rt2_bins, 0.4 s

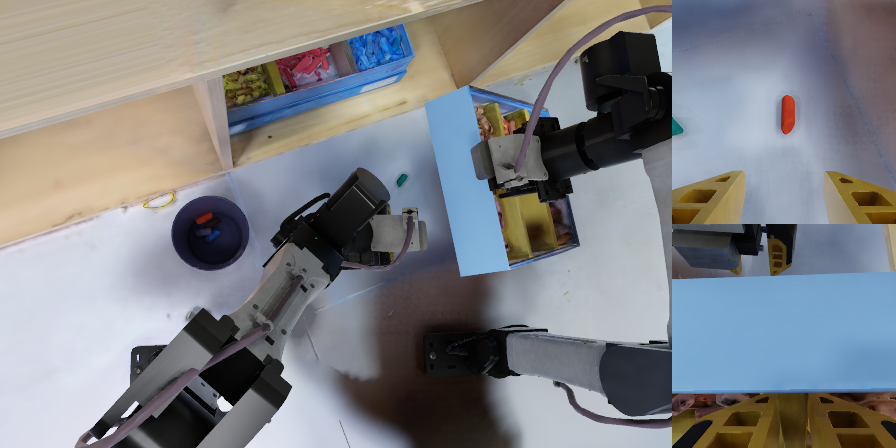R 262 -165 214, -7 39 -92, 98 18 0, 12. L 198 -60 56, 6 -72 -69, -100 -5 -4, 40. Camera 129 157 794, 11 -18 -98, -2 -98 18

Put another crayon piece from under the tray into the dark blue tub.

0 129 128 128 128 128 127 255 129 122 121 129 127 129 145
